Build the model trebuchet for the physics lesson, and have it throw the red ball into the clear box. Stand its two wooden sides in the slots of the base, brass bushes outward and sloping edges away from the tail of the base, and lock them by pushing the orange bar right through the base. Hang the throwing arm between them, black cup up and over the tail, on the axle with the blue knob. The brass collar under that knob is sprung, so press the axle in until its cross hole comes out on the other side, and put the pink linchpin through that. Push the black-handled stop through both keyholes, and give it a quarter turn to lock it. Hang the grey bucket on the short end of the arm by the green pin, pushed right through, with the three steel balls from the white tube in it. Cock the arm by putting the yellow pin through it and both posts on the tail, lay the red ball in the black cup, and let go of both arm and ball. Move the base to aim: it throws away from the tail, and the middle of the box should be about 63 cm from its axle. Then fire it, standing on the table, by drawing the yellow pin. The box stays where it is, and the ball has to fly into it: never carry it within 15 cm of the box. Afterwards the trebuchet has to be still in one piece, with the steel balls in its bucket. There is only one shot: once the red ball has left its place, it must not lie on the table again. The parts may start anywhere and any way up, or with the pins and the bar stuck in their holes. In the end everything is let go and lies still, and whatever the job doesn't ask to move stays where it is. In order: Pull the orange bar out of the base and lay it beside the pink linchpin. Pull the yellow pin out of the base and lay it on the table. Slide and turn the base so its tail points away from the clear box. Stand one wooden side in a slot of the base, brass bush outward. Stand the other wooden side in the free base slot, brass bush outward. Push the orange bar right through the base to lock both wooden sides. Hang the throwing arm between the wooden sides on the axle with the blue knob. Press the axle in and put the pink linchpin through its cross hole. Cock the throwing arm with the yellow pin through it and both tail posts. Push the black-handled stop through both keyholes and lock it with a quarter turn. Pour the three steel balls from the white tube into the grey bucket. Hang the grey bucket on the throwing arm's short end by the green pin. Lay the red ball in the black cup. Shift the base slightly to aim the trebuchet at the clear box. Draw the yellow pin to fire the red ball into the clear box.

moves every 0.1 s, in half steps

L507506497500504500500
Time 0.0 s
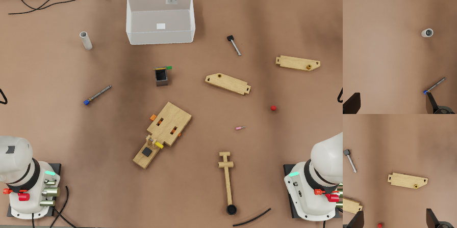C565 R641683456500600505600500500088e633621335 L364679451503600496600497506089e364622333

L512510492500508500500
L531524481500516500500
L546534472500526500500
L561546460503534501500
L567550451504540500500
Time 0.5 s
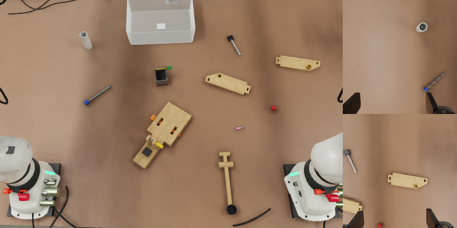C565 R641683456500600505600500500088e633621335 L370684449503600494600497495089e365621331

L562546449504538500500
L560546445504538500500
L560546443504538500500
L559546446504538500500
L562548444504540500500
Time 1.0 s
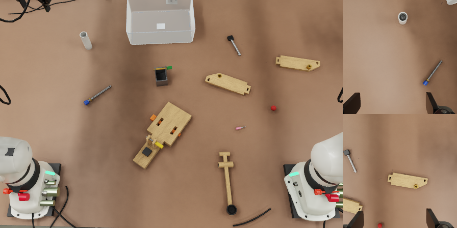C565 R641683456500600505600500500088e633621335 L382694441501600494596497473089e366620324

L564550443506540499500
L562548444506540499500
L562548444505540497500
L564548443504540498500
L561546447504540498500
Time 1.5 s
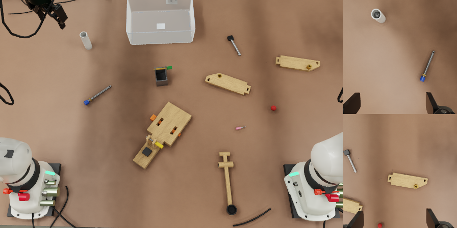C565 R641683456500600505600500500088e633621335 L394704433499600495587498451089e367619319

L565548445505540496500
L567548446505540496500
L563546446505538496500
L565546445503540496500
L565546445503540496500
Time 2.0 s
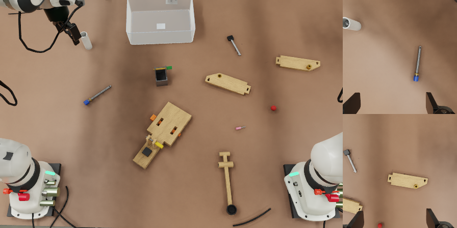C565 R641683456500600505600500500088e633621335 L406714425498600495573498431089e368619316

L564544448503540496500
L565546450505540496500
L567546449505540496500
L564544448502538495500
L564544448502538495500
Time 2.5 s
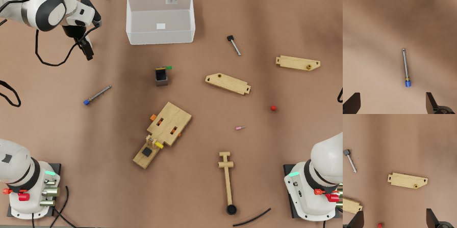C565 R641683456500600505600500500088e633621335 L417723418497600496556498417089e369619315

L565546450502540495500
L564546452503538496500
L566550453503540496500
L569552454500540496500
L567552455500540496500
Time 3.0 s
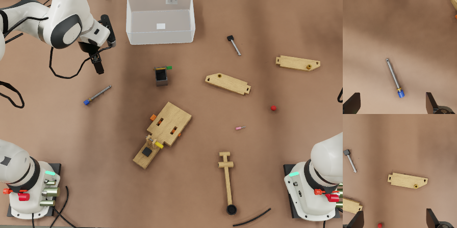C565 R641683456500600505600500500088e633621335 L429731409497600498535499406089e371619315

L568554457500540496500
L570554456500540496500
L568552457500538496500
L570552456500538496500
L570554456500540496500
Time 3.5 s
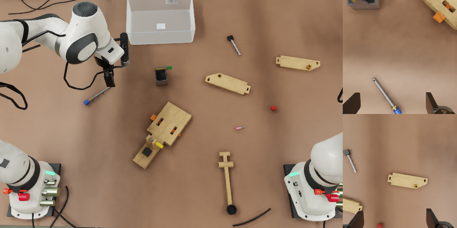C565 R641683456500600505600500500088e633621335 L442742400498600499510499400089e375620319

L566552458501538497500
L566554458499540498500
L566554458499540498500
L564554463502540499500
L565554465502542499500
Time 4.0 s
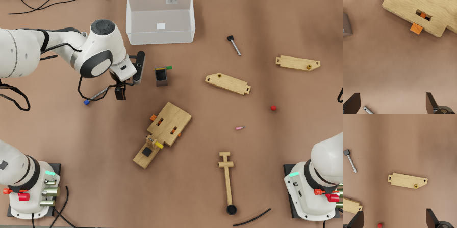C565 R641683456500600505600500500088e633621335 L455752391499600498487498401089e380621325

L567554464502542499500
L566552467502540499500
L570552469502540499500
L569548472502540499500
L566544476502536499500
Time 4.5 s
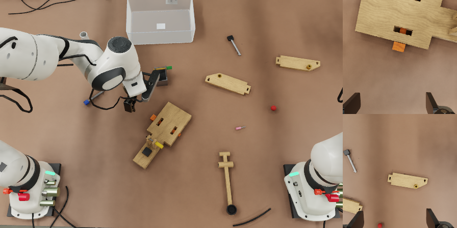C565 R641683456500600505600500500088e633621335 L465762383499600499465499406089e385624331

L552534484502528499500
L546528489502524499500
L539522493502522499500
L535518495502520499500
L533516495502518499500
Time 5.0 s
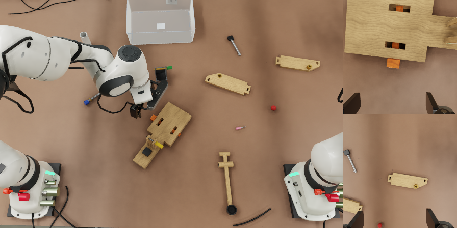C565 R641683456500600505600500500088e633621335 L472767380500600499454499411089e390627336

L530514497503516501500
L526510499503514501500
L524510500502514499500
L524510500502512499500
L523510498502512499500
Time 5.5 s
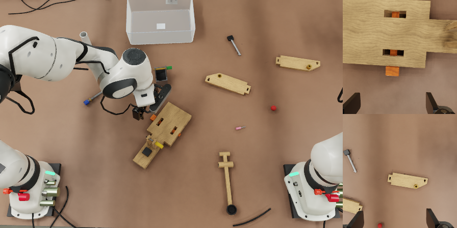C565 R641683456500600505600500500088e633621335 L474769378499600499449499414089e392628338

L520508500502510499500
L516504501502510499500
L513502505503508501500
L511500506503506501500
L511498506503506501500
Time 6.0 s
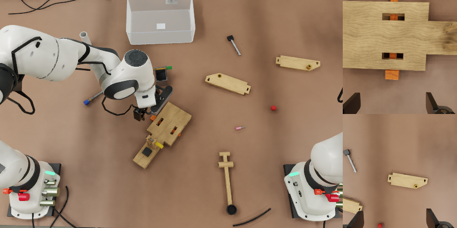C565 R641683456500600505600500500088e633621335 L476770378500600499447499415089e392629339

L511498506
L509500505
L504500503
hold
hold
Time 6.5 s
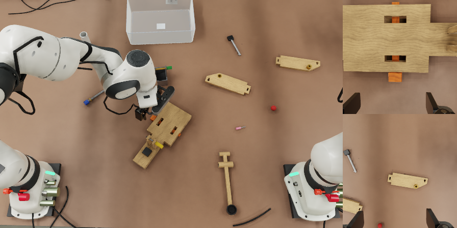C565 R641683456500600505600500500088e633621335 L477770378500600500445500417089e393630340

L496500502
L496500502
L496498500
hold
hold
hold
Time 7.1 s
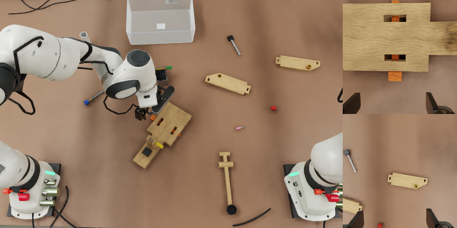C565 R641683456500600505600500500088e633621335 L477770378499600500445499417089e393630340

hold
L502512499500500500460
L504526498500502500460
L506548499501502502461
L512562497503502501471
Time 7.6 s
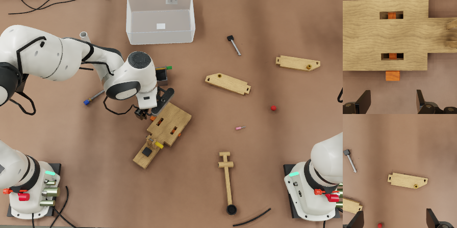C565 R641683456500600505600500500088e633621335 L476772378498600500443499418066e394630340

L517566499502500499481
L522558499501498497491
L522548499
L521540501502496495500
L519532502502496495500
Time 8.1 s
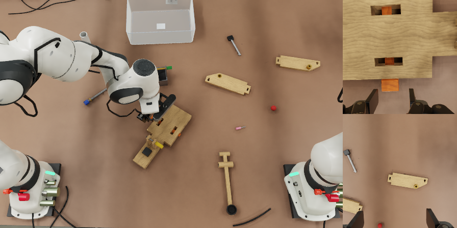C565 R641683456500600505600500500088e633621335 L476782378495600500441497419046e399635345

L516528501502496495500
L515526499502496495500
L515522499502496495500
L515522499502496495500
L515520499502494495500
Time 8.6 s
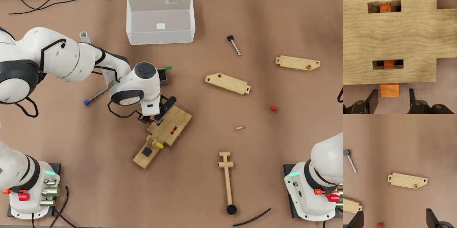C565 R641683456500600505600500500088e633621335 L477785378495600501441498419046e401637347

L514516498502494495500
L514512498502494495500
L513508499501496493500
L513506499501496493500
L513506499501496493500
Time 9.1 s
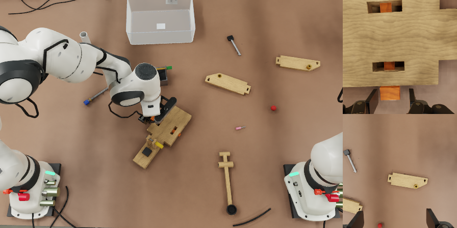C565 R641683456500600505600500500088e633621335 L477787378495600501441498419046e402638348

L511506499500496496500
L508506498
L504504498
hold
hold
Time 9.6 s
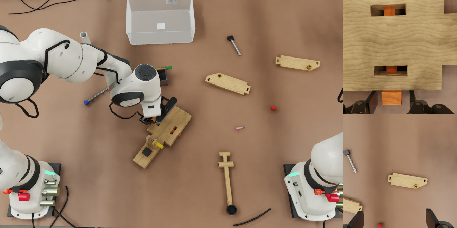C565 R641683456500600505600500500088e633621335 L478788378497600501442499418046e402638348

hold
hold
L500498500500500500460
L500498500500500500460
L500498500500500500460
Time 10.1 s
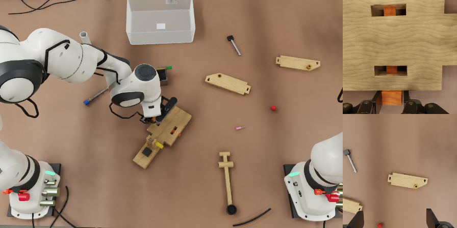C565 R641683456500600505600500500088e633621335 L478788378497600501442499418030e402638348

L500498500500500500468
L500498500500500500475
L500498500500500500475
L500498500500500500475
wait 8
L495496503
L491494504
L486494509
L479492512
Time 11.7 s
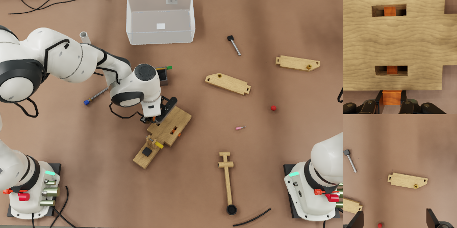C565 R641683456500600505600500500088e633621335 L478787378497600501443499418026e402638348

L475496516
L470500521
L466498522
L461496525
L456492529
